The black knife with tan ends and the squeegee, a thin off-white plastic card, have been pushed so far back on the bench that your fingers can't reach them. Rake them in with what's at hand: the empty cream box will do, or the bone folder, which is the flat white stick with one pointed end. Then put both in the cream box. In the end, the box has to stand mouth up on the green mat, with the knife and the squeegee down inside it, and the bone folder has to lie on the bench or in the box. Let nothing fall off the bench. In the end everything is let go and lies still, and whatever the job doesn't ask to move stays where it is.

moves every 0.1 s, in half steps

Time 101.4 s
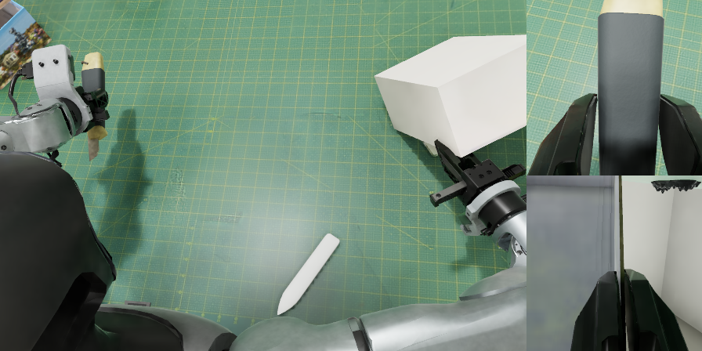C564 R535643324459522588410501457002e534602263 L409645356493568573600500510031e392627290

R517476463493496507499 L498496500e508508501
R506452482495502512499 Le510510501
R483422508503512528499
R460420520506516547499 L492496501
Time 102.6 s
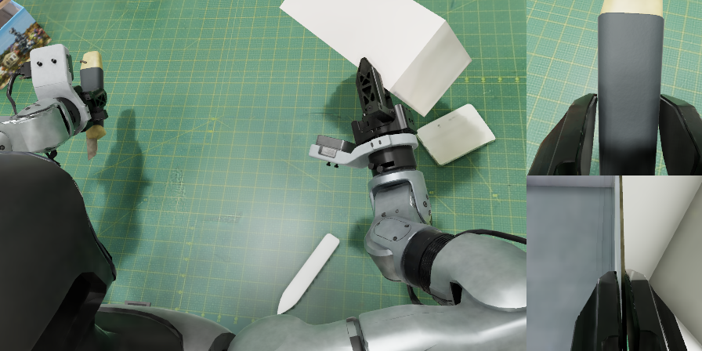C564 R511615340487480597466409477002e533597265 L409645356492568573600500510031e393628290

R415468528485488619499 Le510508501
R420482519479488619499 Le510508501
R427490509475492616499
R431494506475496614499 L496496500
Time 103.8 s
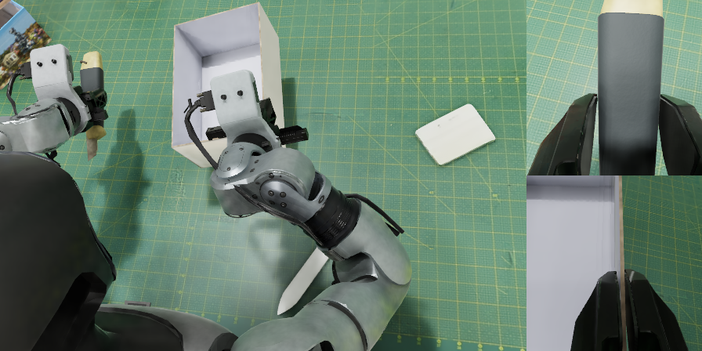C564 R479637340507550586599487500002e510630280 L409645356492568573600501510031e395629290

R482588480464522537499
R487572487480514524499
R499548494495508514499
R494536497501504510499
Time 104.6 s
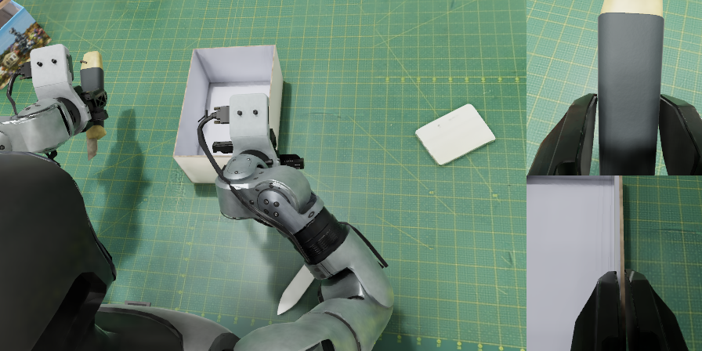C564 R477653338506562578600500492002e506636275 L409645356493568573600500510031e395629290

R499510492500500502527
R499508492498500504527
R497498494501500506518
R494494495503500506500
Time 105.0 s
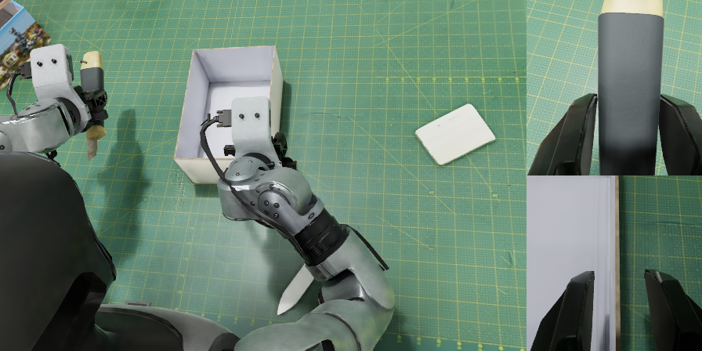C564 R478655338507563577600498492027e506636275 L409645356493568573600500510031e395629290

R494492495503500506500
R494494497
R496496498
hold
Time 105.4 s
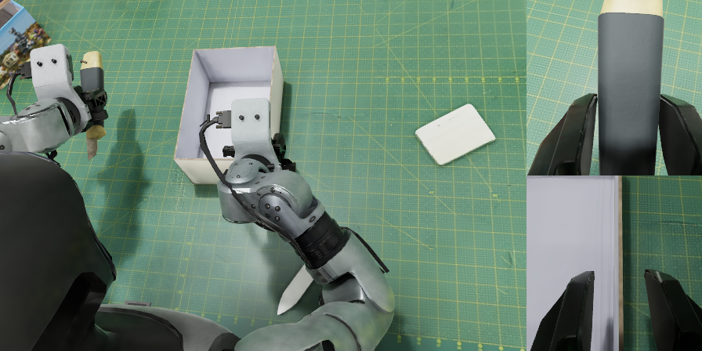C564 R477655337506563578600500492027e506637274 L409645356493568573600500510031e395629290

hold
hold
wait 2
R500494500 L510496501500502500490
R500486500 L522490502500506500490
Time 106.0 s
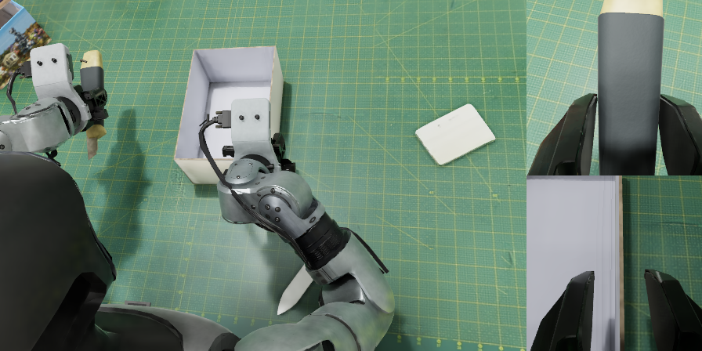C564 R477654337506562578600501492027e506636274 L410644357493567573600500509031e396629291

R500468500 L554486503496512500490
R498454500 L578488503494518499490
R529448515506502501500 L610490504490526499490
R562448528512506503500 L620488505488528503490
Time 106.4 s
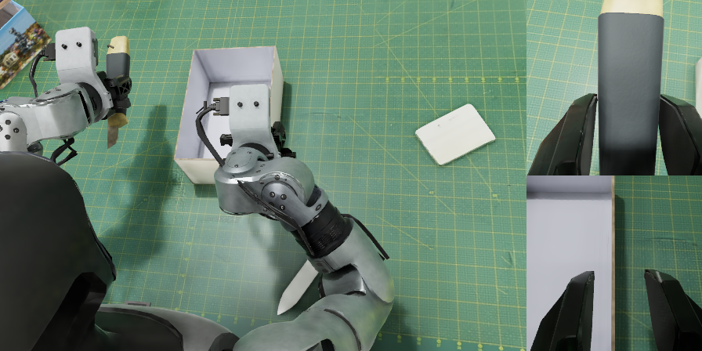C564 R478647338506561579600501492027e506635277 L421640358500568573600499501031e401627296

R603468542518514504506 L634492502486530505490
R618486549520520506506 L635500500483528506490
R638512547510536505516 L633512496485524507490
R649524540500550504513 L629520496487520507490
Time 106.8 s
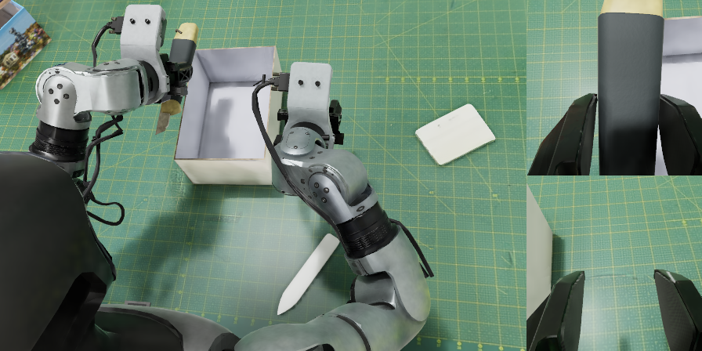C564 R497645345513555582598505481037e515632273 L447637358514573567598499481031e415621303

R649534520483566506521 L601530497493512505490
R650540502471576507515 L574532501498506504490
R642540487466582515522 L538530503
R637546474466584519515e482476543 L522520504
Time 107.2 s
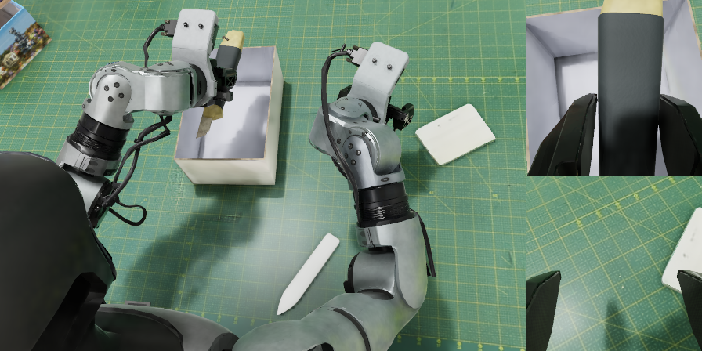C564 R524652347544568559578504437067e514628278 L463642357517575563597499475031e424619304

R624546467472578520517e487474537 L506510505
R618544465476572516511 L504504500
R593536470485554511506 L502504500
R570536476489538507500
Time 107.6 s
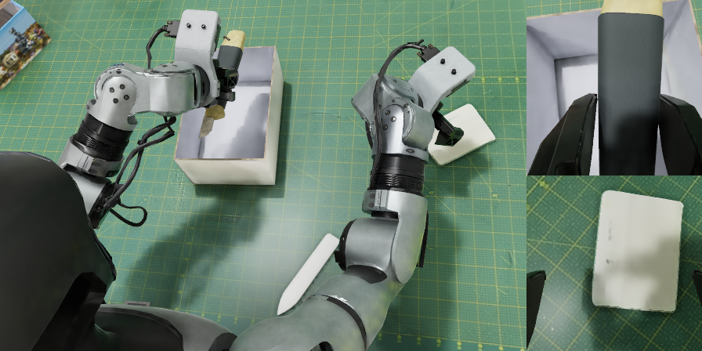C564 R541660342553579530548501412081e513624284 L463643358517575564597499475031e425619303

R541526486494520501500
R525516492498510498500
R512504499
R508496503
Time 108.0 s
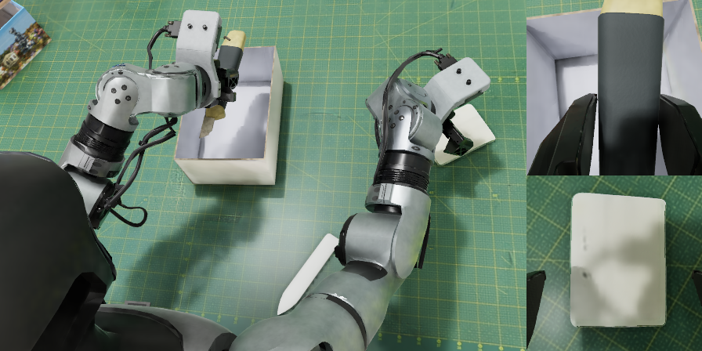C564 R545664340554580525542501409081e513623284 L463643358516575564597500476031e425619303

R506496501
R504494500
R504494502
R504492502
R504494502
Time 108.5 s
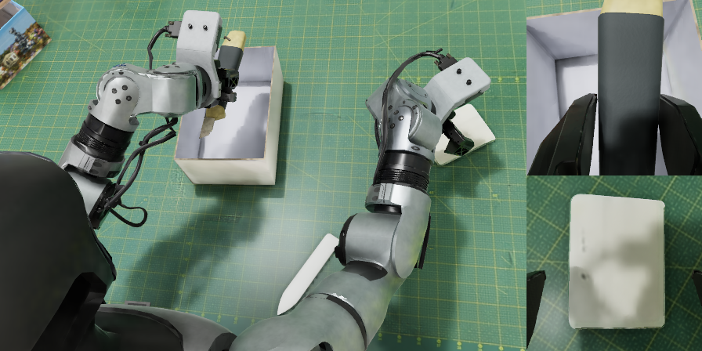C564 R545664340554580525542500409081e513623284 L463643358516575564597500476031e425619303

R502496502
R502496502
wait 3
L502502498
L504504496
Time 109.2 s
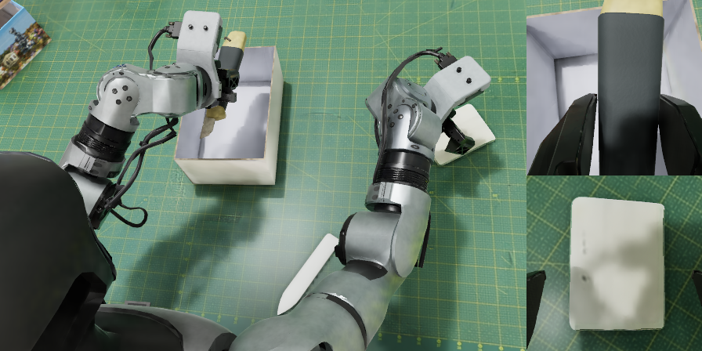C564 R545663340555580525542500409081e513622285 L464643358516575564597500476031e425619303

R502504500 L506516497
R500510500 L508524497498500502490
R500522498 L508544499496500502490
R500532500 L504562500494500501490
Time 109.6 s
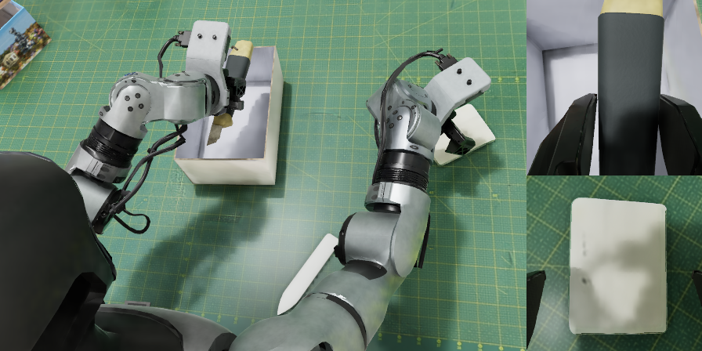C564 R545665341555579526542500409081e513623285 L465649357516577562597500475031e426621302

R498544498 L498574502494500503490
R498548496 L498576502494500503490
R498536498 L500572502494500503490
R500526498 L498570502494500503490
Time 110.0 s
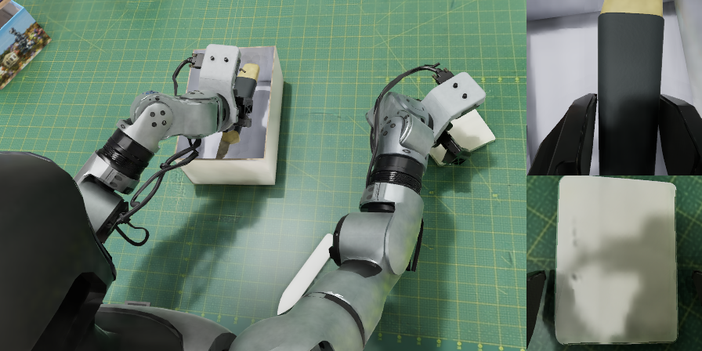C564 R545672340555580525542500409081e511623285 L465662357515580558597500475031e426624301

R498516500 L498554502494500501490
R496512502 L496544502
R498506502498498500474 L498526502
R498504500498498500474 L500516502
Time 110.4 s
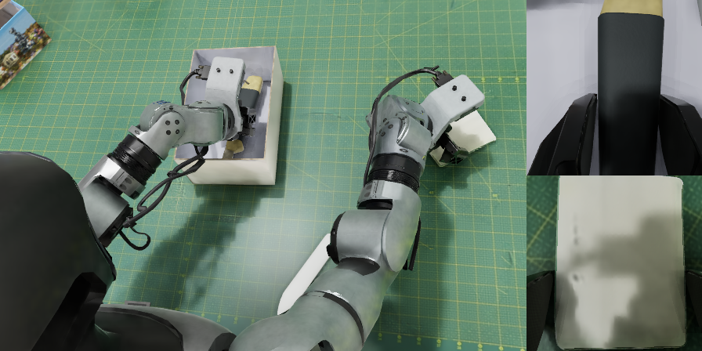C564 R545673340555580525542500409072e511623286 L465669357515581556597500476031e428625300

R498500498498498500484 L500506502500500502517
R498496498500500500484 L498504500500500502517
R496478500500500502484 L500492500502500500514
R496464500 L500480502506500501500
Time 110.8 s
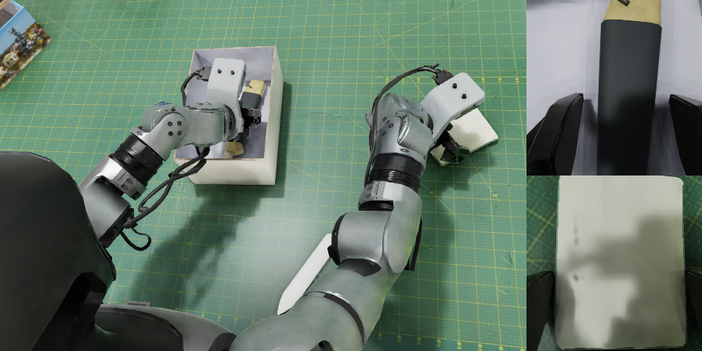C564 R546671340556579525542499409072e511623285 L465669357514581557597500476047e428625300

R475432508500488502490 L500456502512500497500
R452408516500478502490 L500436500516500495500
R417410528500462504490 L504404496523502492500
R394426534498452504490 L504384496527502490500
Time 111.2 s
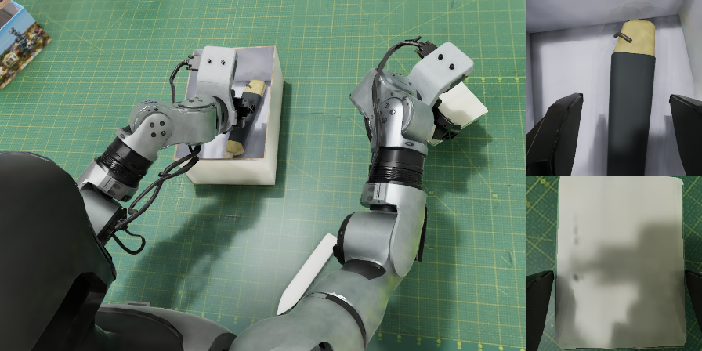C564 R537657343552580532555498416072e512622285 L464658358515573566597502477047e424627300

R372448540497442506490 L470386493521502490500
R366460540498438504490 L441398487515500491500e462510497
R362466537498438504490 L402430479511502491511e437524484
R362464533500440502490 L373452478513502491511
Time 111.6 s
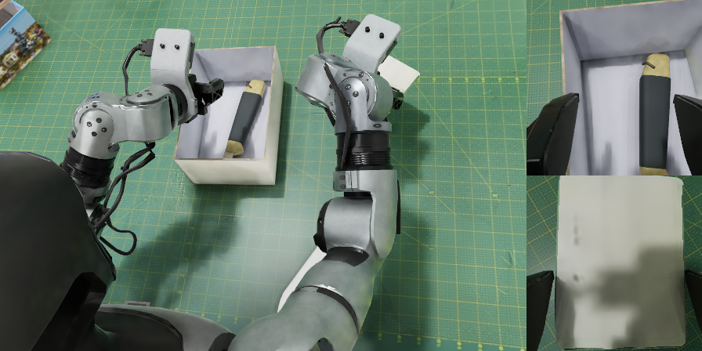C564 R515649351536581547580499440072e506621289 L451643356517566573598500478054e415629298

R359466527500442502490e447488529 L354468476517500494521
R357466523500446502490e441484527 L360470473521502492516
R360472515502452500490 L378474473521504494517
R371478510504460496490 L394474474518504496510
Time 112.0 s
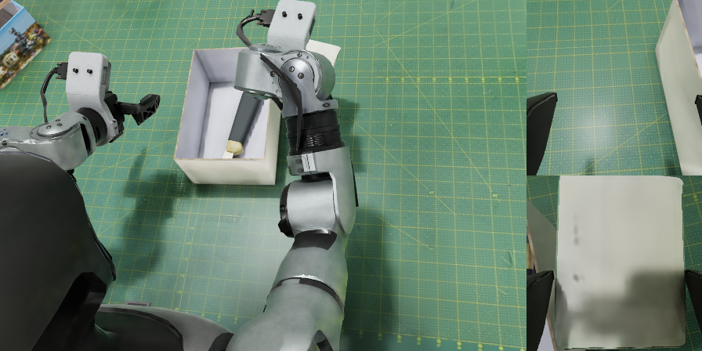C564 R489643355518580557595501469072e497618294 L426641352518559579598499478078e396632289

R361494503508460497490 L423476485516500497505
R359498501514462497490 L441482491512498499500
R384508499514472497490 L470488497506498501500
R408512500512478499490 L480492500
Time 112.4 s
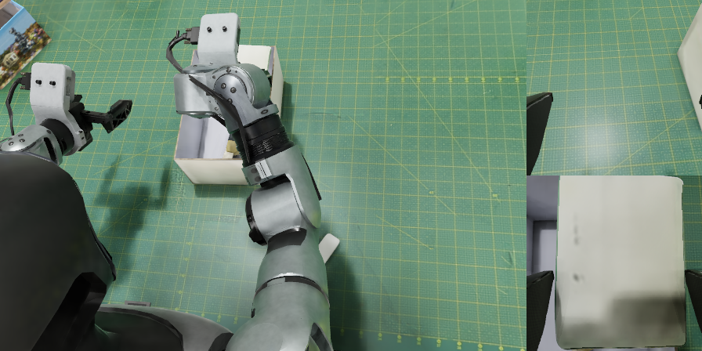C564 R468643355507576565599500489072e488619294 L418638350519554582598499478080e390632283

R446514499508488499490 L492498499e488492495
R466516497504492500490 L492500499e489492493
R482510498 L496502498
R486504499 L498506496
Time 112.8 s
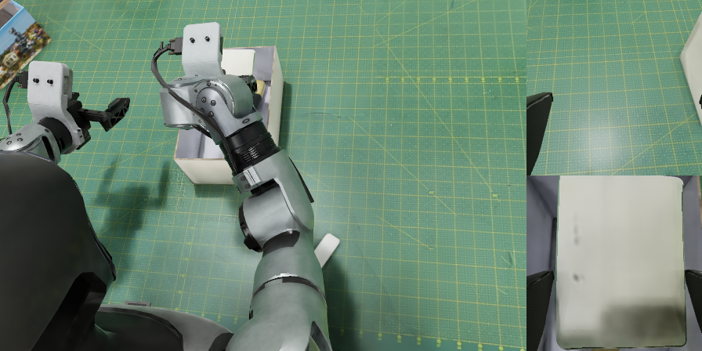C564 R463645355506574567600499492072e486620294 L417638350518554582598500478080e389631283

R490502497 L496504498
R490502497 L496502498
R492502497
R492502497
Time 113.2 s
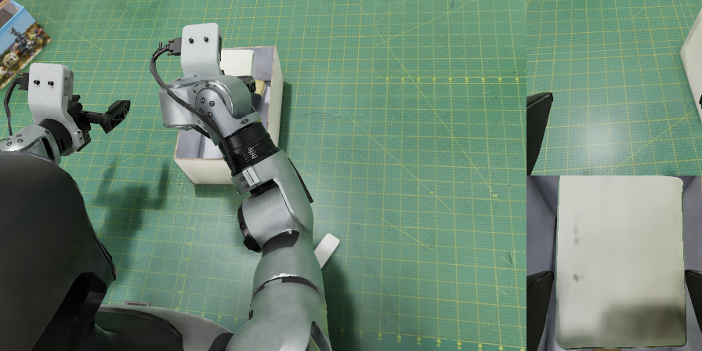C564 R462645355505574567600500493072e486620294 L417638350518555582598500478080e388631282

R494500497
R496500498
hold
hold
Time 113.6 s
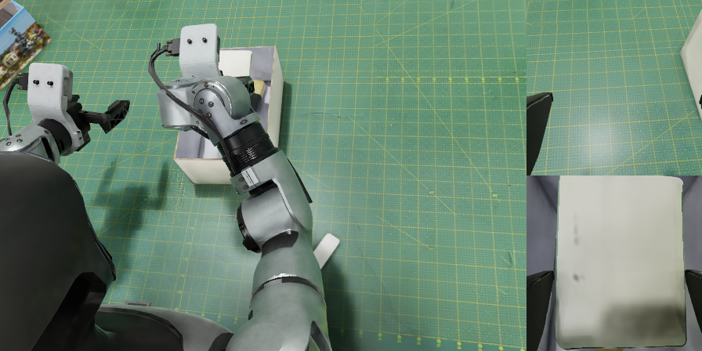C564 R462645355505574567600500493072e486620294 L417638350518554582598500478080e388631282

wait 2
R500506500
R500510500
R498524500498500500490
R498534502496502500490
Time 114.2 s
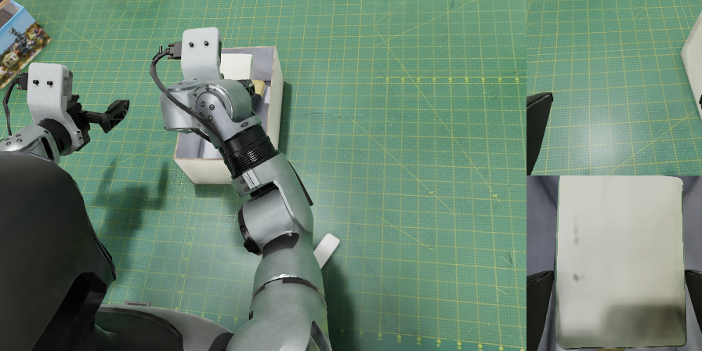C564 R462647355504575567600501493072e486621293 L417638350518554582598500479080e388631282

R500556502494502499490
R500570500492502499490
R500572500492500499490
R500568502492500499490
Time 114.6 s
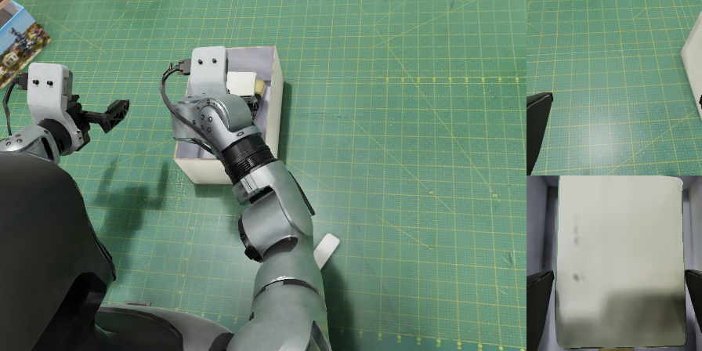C564 R461659355504578562600501492072e485623292 L417638350518554582598500479080e388631282

R502554502
R502542500496502498490
R502524502
R502516502
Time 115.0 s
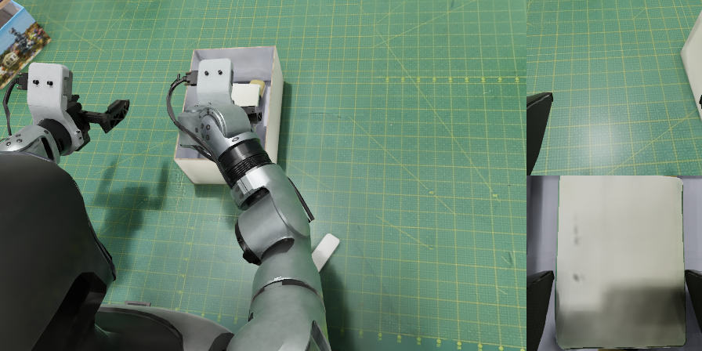C564 R461665354504580560600501492072e484623292 L417638350518554582598500479080e388631282

R502506502500500498514
R500500502500500500511
R500498502500500500509
hold
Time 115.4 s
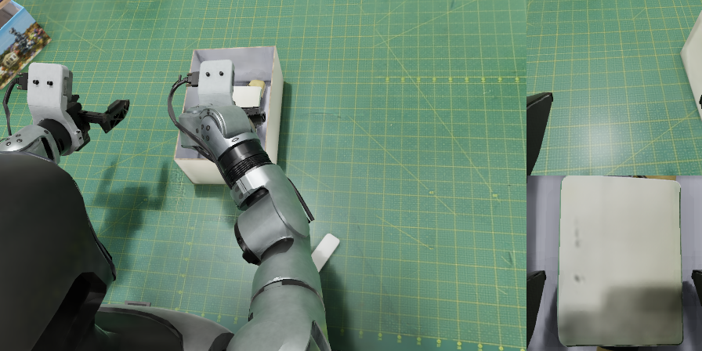C564 R461666354505580560600500491081e484623292 L417638350518554582598500479080e388631282

hold
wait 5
R500494500502500498500
R500488500504500498500
R498468500512498499500
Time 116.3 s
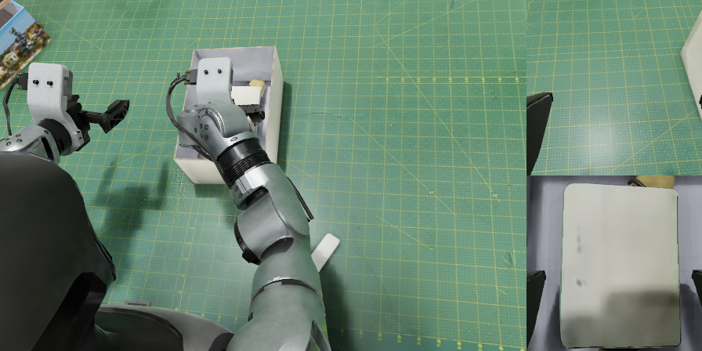C564 R461664355506578562600500491081e485624292 L417638350518554582598500479080e388631282

R500456500516498499500
R504426500524498500500
R506402501528498499500
R537398493526494500500
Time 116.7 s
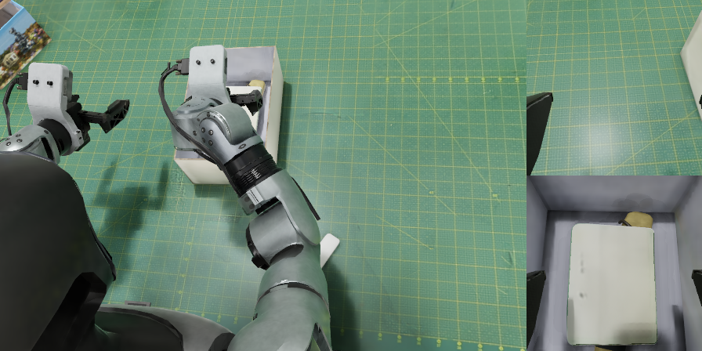C564 R463651356506569572600500492081e489626290 L417638350518554582598500479080e388631282

R564408486522490500500
R597436475518484502500
R614456466516480501500
R622472459516482503500
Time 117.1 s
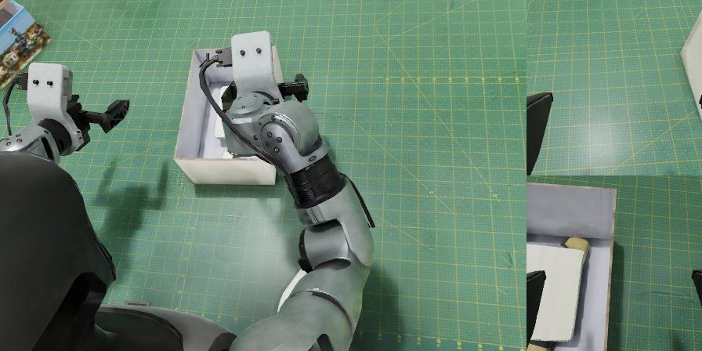C564 R483642352502561580600499499081e504628285 L417638350518554582598500479080e388631282

R613476456516484505500
R590480460514488505500
R581480467512492503500
R556484479508496503500
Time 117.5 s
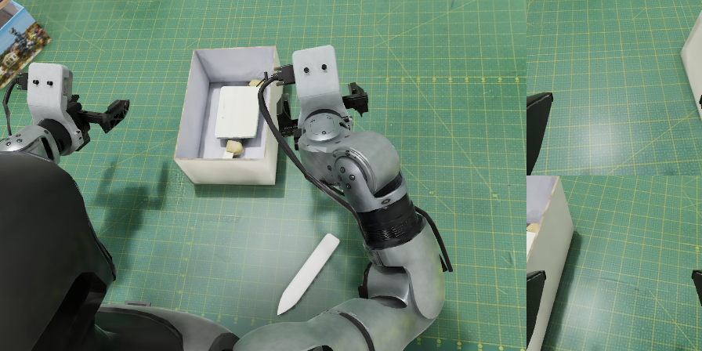C564 R498640345494556583600501506081e519627274 L417638350518554582598500479080e388631282

R547486488506500501500
R525492494
R520496496
R512498499
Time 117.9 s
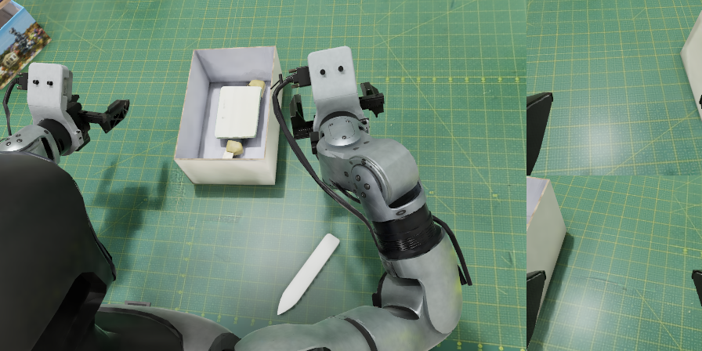C564 R501638344493554584600501508081e522626271 L417638350518554582598500479080e388631282

R512500499
R514502499
R514502499
R510500499
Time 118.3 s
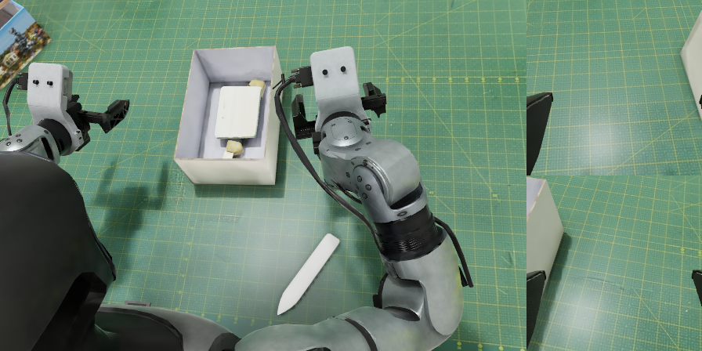C564 R502638344493554584600501507081e522626271 L417638350518554582598500479080e388631282

R506500499
R504502498
hold
hold
